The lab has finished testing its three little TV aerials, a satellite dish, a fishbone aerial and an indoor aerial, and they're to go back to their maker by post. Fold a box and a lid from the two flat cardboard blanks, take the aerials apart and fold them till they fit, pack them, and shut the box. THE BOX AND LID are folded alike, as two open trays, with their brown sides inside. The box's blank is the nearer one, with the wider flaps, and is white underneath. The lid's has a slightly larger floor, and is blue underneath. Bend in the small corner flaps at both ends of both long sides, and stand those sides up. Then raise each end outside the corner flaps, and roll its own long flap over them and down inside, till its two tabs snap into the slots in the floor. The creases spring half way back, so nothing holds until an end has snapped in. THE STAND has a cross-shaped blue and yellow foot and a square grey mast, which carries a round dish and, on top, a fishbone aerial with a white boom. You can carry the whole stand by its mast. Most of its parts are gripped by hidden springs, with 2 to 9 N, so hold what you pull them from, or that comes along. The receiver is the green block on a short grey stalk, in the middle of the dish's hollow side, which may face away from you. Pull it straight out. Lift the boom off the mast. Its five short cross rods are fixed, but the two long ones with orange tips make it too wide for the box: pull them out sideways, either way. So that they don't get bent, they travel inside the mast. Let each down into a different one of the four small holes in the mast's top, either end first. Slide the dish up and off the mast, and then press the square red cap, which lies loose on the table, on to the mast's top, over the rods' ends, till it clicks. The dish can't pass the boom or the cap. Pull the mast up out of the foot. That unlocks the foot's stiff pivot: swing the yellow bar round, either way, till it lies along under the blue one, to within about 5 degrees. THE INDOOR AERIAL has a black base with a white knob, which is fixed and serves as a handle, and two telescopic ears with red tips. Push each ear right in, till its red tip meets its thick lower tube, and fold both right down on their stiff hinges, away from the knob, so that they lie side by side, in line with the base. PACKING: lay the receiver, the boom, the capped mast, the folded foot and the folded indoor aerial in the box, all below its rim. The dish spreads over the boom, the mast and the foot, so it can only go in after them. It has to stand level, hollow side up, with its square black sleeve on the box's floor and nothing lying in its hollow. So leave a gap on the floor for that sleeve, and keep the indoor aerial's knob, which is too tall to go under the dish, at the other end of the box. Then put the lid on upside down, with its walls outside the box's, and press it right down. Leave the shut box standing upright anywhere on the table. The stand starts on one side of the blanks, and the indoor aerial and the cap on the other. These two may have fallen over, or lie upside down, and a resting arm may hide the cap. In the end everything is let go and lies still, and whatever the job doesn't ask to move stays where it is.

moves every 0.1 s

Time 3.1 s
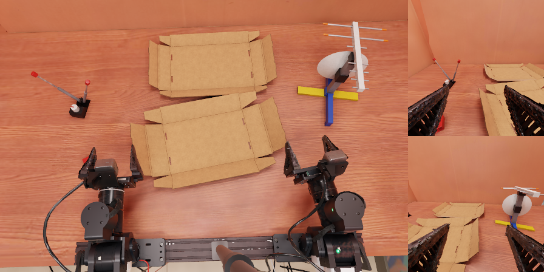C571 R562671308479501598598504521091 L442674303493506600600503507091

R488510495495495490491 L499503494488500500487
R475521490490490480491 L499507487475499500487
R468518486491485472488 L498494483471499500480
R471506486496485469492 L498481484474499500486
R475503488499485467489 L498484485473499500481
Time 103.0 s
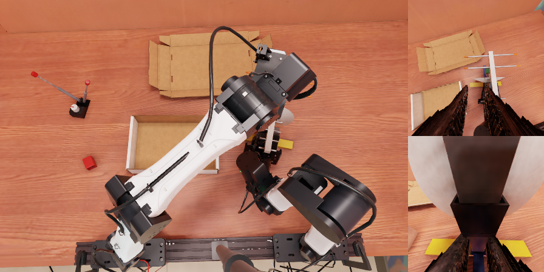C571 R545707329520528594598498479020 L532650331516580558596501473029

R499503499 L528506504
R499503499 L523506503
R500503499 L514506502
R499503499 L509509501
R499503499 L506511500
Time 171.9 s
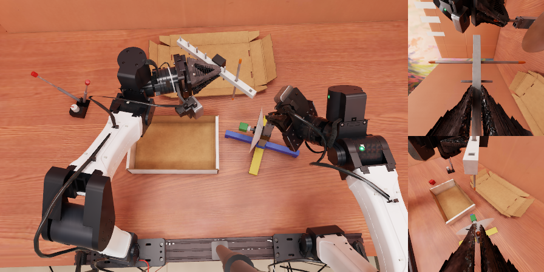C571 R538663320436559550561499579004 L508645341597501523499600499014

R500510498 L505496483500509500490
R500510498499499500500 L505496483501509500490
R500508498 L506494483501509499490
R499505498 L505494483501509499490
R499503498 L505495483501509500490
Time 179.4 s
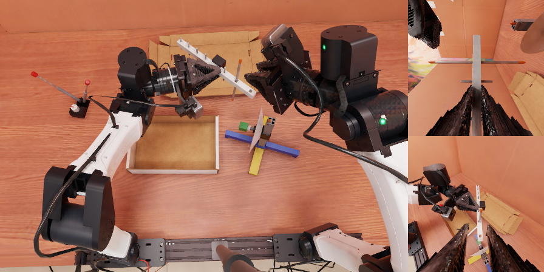C571 R523625327435552555566502575028 L508646341597502523499600498014

R500497501 L505494483502509499490
R500497501 L505494483502509499490
R500497501 L505494483501509499490
R500497501 L505496483501509500490
R500497501 L505496483501509500490
R496501506 L506495483501509500490
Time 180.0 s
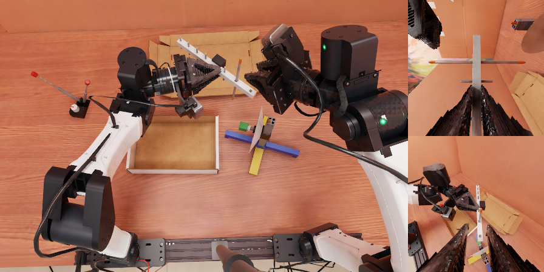C571 R523624328435552556566502575028 L508646341597501523499600498014

R491505511 L506495483501509500490
R488509514 L505495483501509499490
R489512513 L505494483502509499490
R491513511 L505495483501509500490
R495510507 L505496483500509500490
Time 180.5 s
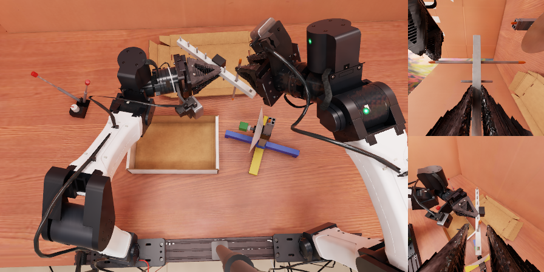C571 R519625332434550556565500576029 L508646341597502523499600498014

R496509506 L505495483501509500490
R496510506 L505494483502509499490
R495511507 L505494483502509499490
R494511507 L506494483501509499490
R494512506 L506496483501509500490
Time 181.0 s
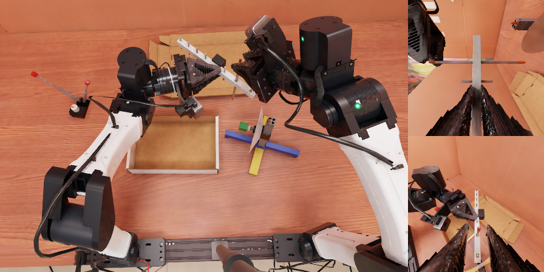C571 R517627335434550556565499576029 L508645341597501523499600499014

R496511505 L505496483501509500490
R498510503 L505496483501509500490
R499509502 L505495483501509500490
R499508501 L505495483501509500490
R499508501 L505495483501509499490
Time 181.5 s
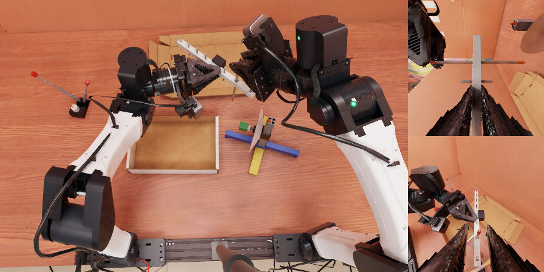C571 R516627335434550557565500576029 L508646341597502523499600498014

R499508501 L505494483502509499490
R499508501 L505494483501509499490
R499508501 L506496483501509500490
R500508500 L506496483501509500490
R500506500 L505496483501509500490
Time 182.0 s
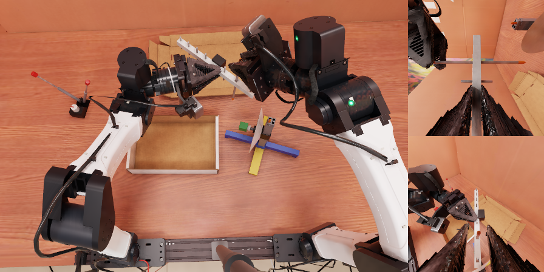C571 R516628336435551556565500576029 L508645341597501523499600499014

R500504500 L505495483501509500490
R500503500 L505495483501509500490
R500503500 L505495483501509499490
R500503500 L505494483502509499490
R500503500 L505494483501509499490
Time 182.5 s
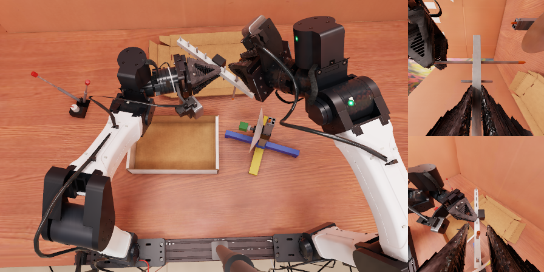C571 R516628336435551556565501576029 L508645341597501523499600499014

R500503500 L505496483500509500490
R500503500 L506496483501509500490
L506495483501509500490
L505495483501509500490
L505495483501509500490
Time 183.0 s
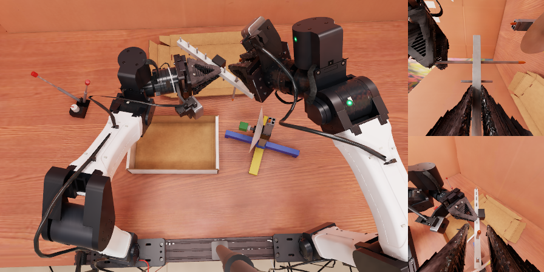C571 R516629336435551556565501576029 L508646341597502523499600498014

L505494483502509499490
L505493483502509499490
L505494483502509499490
L505495483501509500490
L505496483501509500490
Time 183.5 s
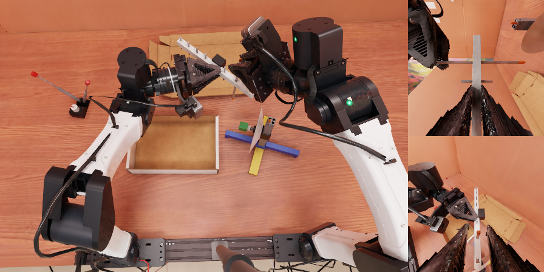C571 R516629336435551556565501576029 L508646341597501523499600498014

L506495483501509500490
L506494483501509499490
R500499500500500500471 L505494483501509499490
R500499499500500500471 L505495483501509500490
R500499500500500500491 L505495483501509500490
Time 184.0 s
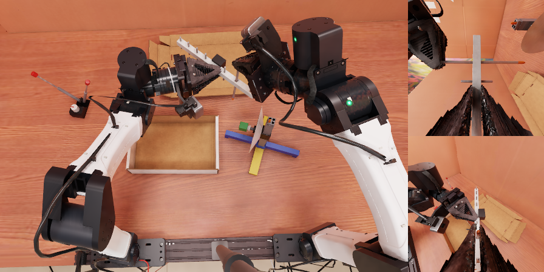C571 R516629336435551556565501576004 L508646341597501523499600498014

L505495483501509500490
L505494483502509499490
L505494483502509499490
L506495483501509500490
L506496483501509500490
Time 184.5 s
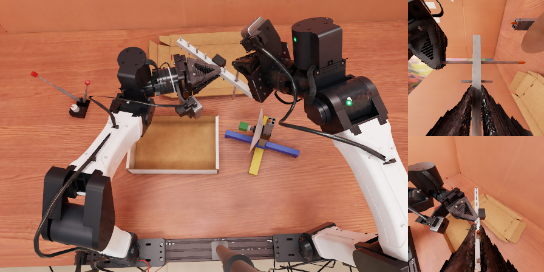C571 R516630336435551556566501576004 L508645341597501523499600498014

L505495483501509500490
L505495483501509499490
L505494483501509499490
L505495483501509500490
R501498500 L505496483501509500490
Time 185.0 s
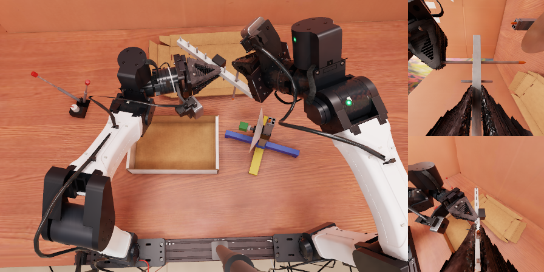C571 R516630336435552556566501576004 L508646341597501523499600498014

R501498500 L505495483501509500490
R501498500 L505495483501509499490
R501498500 L506494483501509499490
R501498500 L506495483501509500490
R501498500 L505495483501509500490
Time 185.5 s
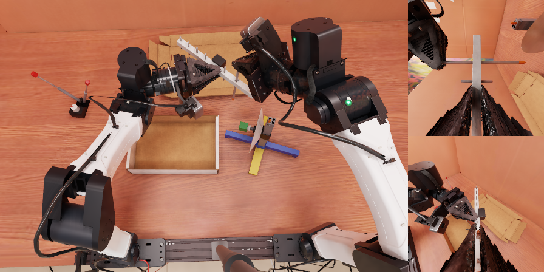C571 R516630336435552556566501576004 L508645341597501523499600499014

R501498500 L505495483501509500490
R501497500 L505495483501509499490
R501497499 L505495483501509499490
R501497500 L505495483501509500490
R501498500 L505496483501509500490
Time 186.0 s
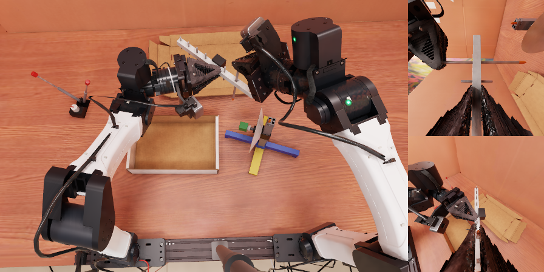C571 R516630336435552556566501576004 L508645341597501523499600499014

R501497500 L505495483501509500490
R501498500 L505495483501509500490
R501497500 L506495483501509499490
R501498500 L506494483501509499490
R501497500 L505495483501509500490
R501498500 L505496483501509500490
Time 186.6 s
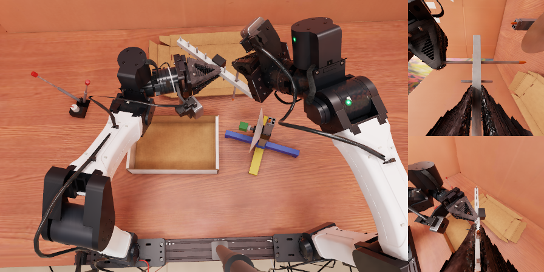C571 R516630336435552555566501576004 L508645341597501523499600498014

R501497500 L505495483501509500490
R501497500 L505495483501509499490
R501497500 L505495483501509499490
R500491498 L505495483501509500490
R499486496 L505496483501509500490
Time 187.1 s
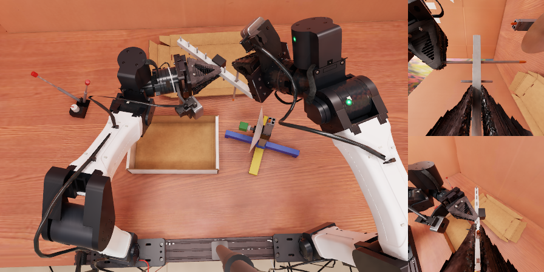C571 R516630336435552555566502576004 L508645341597501523499600499014

R498480496501499500496 L505496484501509500490
R497475495502498500496 L505495485501508500490
R497480496503498500496 L505495485501508500490
R497487497503498501496 L505495486501507500490
R497493497 L504495486501507499490
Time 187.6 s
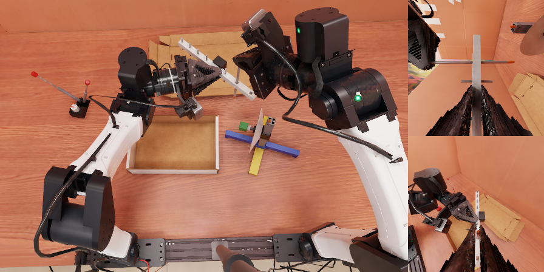C571 R516625335435553555565502576004 L508646340598501521499600498014

R497494497 L504494486502507499490
R497494497 L505495486501507500490
R497495497 L505496486500507500490
R497495497 L504496486501507500490
R497495497 L504495486501507500490
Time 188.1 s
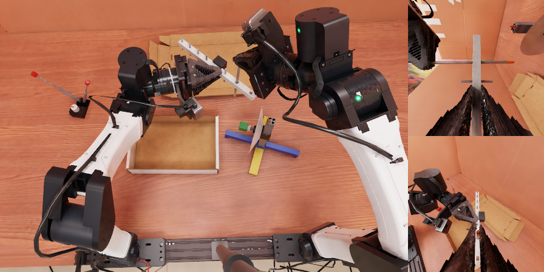C571 R516625335435553555565501576004 L508645340598501521499600498014

R497495497 L504495486501507500490
R497495497 L505495486501507500490
R498495498 L505494486502507499490
R498496498 L504494486502507499490
R498496498 L504495486501507500490
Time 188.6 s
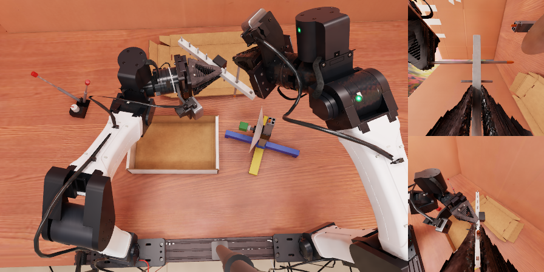C571 R515624335435552555565500576004 L508645340598501522499600499014

R498498498 L504497486500507500490
R498498498 L505496486500508500490
R498498498 L505495486501508500490
R498498498 L505495486501507500490
R498498498 L505495486501507500490
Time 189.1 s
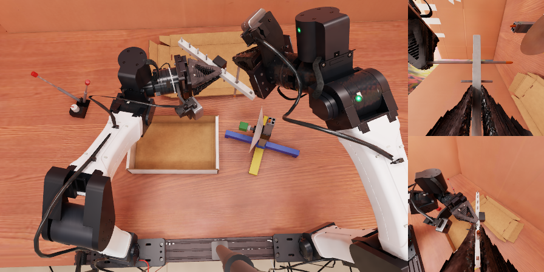C571 R515624335435552555565500576004 L508646340598501522499600498014

R499498498 L505495486501508500490
R499498498 L504495486501507500490
R499498498 L505494486502507499490
R499498498 L505494486502508499490
R499498498 L504495486502507500490
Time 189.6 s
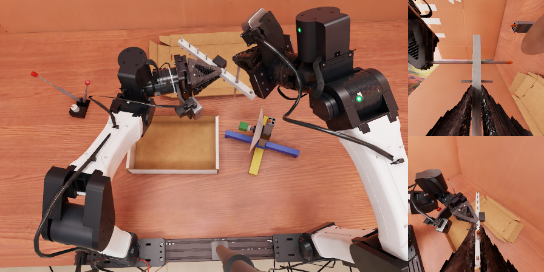C571 R515624335435552555565500576004 L508645340598501522499600499014

R499499498 L504496486501507500490
R499499498 L505496486501508500490
R499499498 L505495485501508500490
R499499498 L505495486501508500490
R499490498 L505495486501508500490
R499480499 L505495486501508499490
R499473500 L505494486502507499490
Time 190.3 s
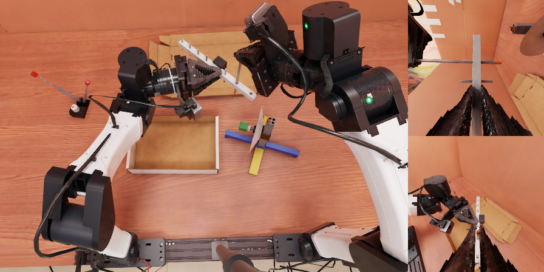C571 R516617333434550556564499577004 L508645340598501521499600499014

R498479503 L505495487502507500490
R498483505496500499496 L504497487500507500490
R498483506496501499496 L504496487501507500490
R498482506497501499496 L505495487501506500490
R498482506497501499496 L504495488501506500490
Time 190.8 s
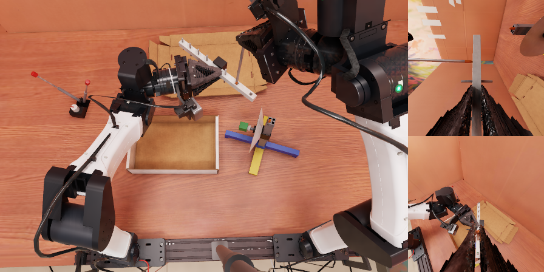C571 R515605332433550556564499577004 L508645340598501520499600498014

R499483508500502502496 L504495488501506500490
R501484514503504504496 L504495487502506500490
R503496513500505502496 L505494487502506500490
R504504512498505500496 L505494487502506499490
R505515514495505498496 L504494487502507499490
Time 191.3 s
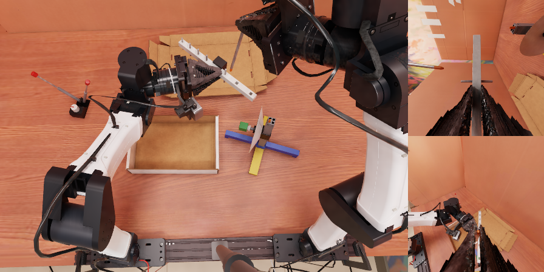C571 R514594331429541557562498578004 L508645340598501521499600499014

R504518514494504497496 L504495487501507500490
R504518514494504497496 L504497487500507500490
R505516514495505497496 L505496487501507500490
R505516514495505497496 L505495487501507500490
R505516515495505496496 L505495487502507500490
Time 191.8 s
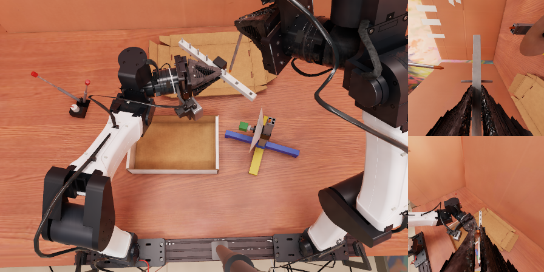C571 R514594331429542557562499578004 L508646340598502521499600498014

R505516515495505496496 L504494487502507499490
R505516515496505497496 L504494487502506499490
R505517515496505497496 L504495487501506500490
R506517514496505496496 L505497487500507500490
R507514510496505496496 L505496487501507500490
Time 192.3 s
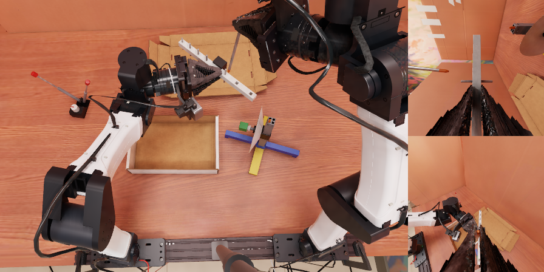C571 R513596333429543556562500578004 L508646340598501521499600498014

R508509508497505497496 L505495487501507500490
R507509510498505497496 L504495487501507500490
R506515514496505497496 L504494487502507499490
R505518515495505496496 L505494487502507499490
R505518515495505496496 L505494487502507499490
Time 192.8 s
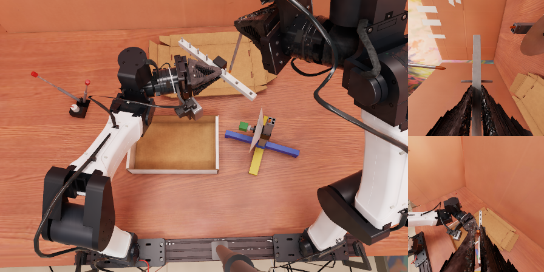C571 R514595331429542556562499578004 L508645340598501521499600499014

R506515514496505497496 L505496487501506500490
R506515514496505497496 L504496487500506500490
R506515513496505497496 L504496487500507500490
R507513512497505497496 L504496487501507500490
R507511510497505497496 L505495487501507500490
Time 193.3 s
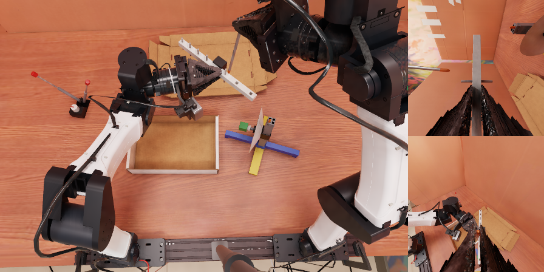C571 R513596333429543556562500578004 L508645340598501521499600498014

R508509508497505497496 L505495487501507500490
R508508508498505497496 L505495487501507499490
R507510511498505497496 L504494487502507499490
R506515514496505497496 L504495487502507500490
R506516514496505497496 L505496487500507500490
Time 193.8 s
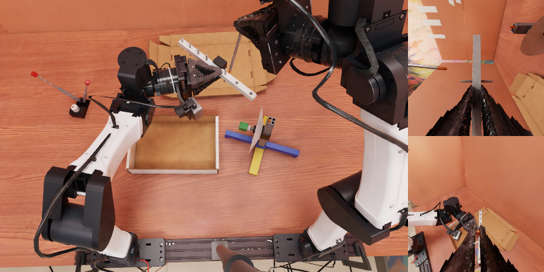C571 R513595332429543556562499578004 L508645340598501521499600499014

R506513512497505497496 L505496487501506500490
R508511510497505497496 L505495487501506500490
R522507501497505496496 L504495487501507500490
R535505495498505495496 L504495487501507500490
R544502492499504495496 L504494487502507499490
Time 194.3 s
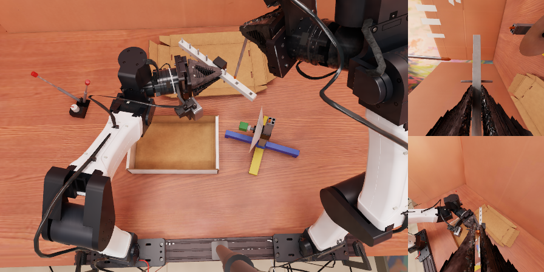C571 R518597330430546555563502578004 L508646340598502521499600498014

R538502494500504495496 L505494487502507499490
R537500491502503495496 L505494487502507500490
R539501488502502495496 L504496487501507500490
R546502486501503495496 L504495487501507500490
R535505490500502495496 L505494487502507499490
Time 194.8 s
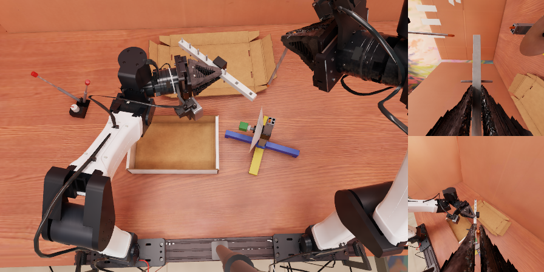C571 R533594323433546558565499576004 L508646340598501521499600498014

R522521498498500494496 L504494487502506499490
R515537501495499492496 L504495487501506500490
R515542501493500492496 L505497487500507500490
R513546504495501493496 L505496487501507500490
R511547508497502495496 L505495487501507500490
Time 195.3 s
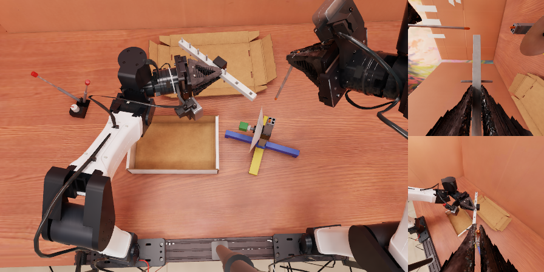C571 R535605321433550554562498579004 L508646340598501521499600498014

R511548506496503496496 L504495487501507500490
R511536504496504496496 L504494487501507499490
R511531505496504497496 L505494487502507499490
R511530507497504497496 L505495487502507500490
R511531507496504497496 L504496487501507500490
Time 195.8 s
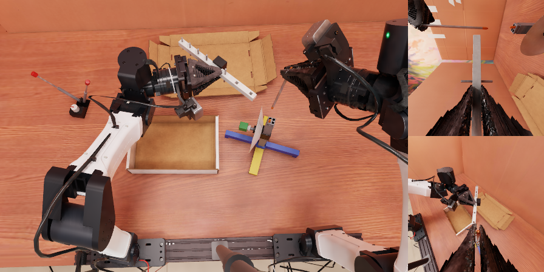C571 R535615321433551554561498579004 L508645340598501521499600498014

R511529507496504497496 L504496487501507500490
R511525506497504497496 L505495487501507500490
R511523506497504497496 L505495487501506500490
R511522506497504497496 L504494487502506499490
R511522506497504497496 L504494487502506499490
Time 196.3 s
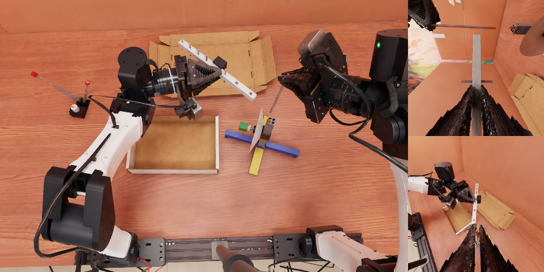C571 R535620321433551553561498579004 L508645340598501521499600499014

R511523507497504497496 L504495487502507500490
R511521506497504497496 L504496487500507500490
R511518506497504497496 L505496486501507500490
R510515506497504497496 L505495487501507500490
R510514507497504497496 L505495487501507500490
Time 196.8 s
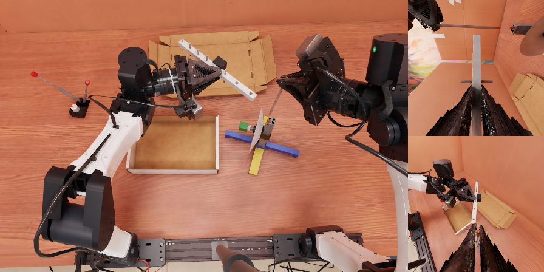C571 R536622321433551553561498579004 L508646340598502521499600498014

R510514507497504497496 L504494487502507499490
R510514507497504497496 L504494487502507499490
R510514507497504497496 L505495487502507500490
R510514507497504497496 L505497487500507500490
R509512506498504497496 L505496487501507500490
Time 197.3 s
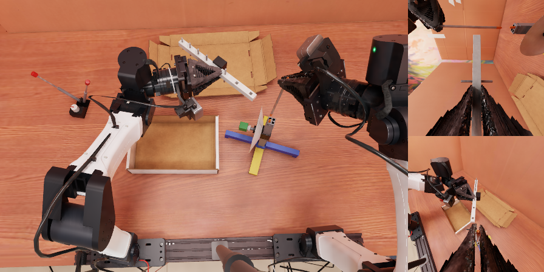C571 R537623322434552553562499578004 L508645340598501521499600498014

R507509505499503497496 L504495487501506500490
R505506504499502498496 L504495487501506500490
R504504503 L504495487501507500490
R504503503 L505494487502507499490
R503503502 L505494487502507499490
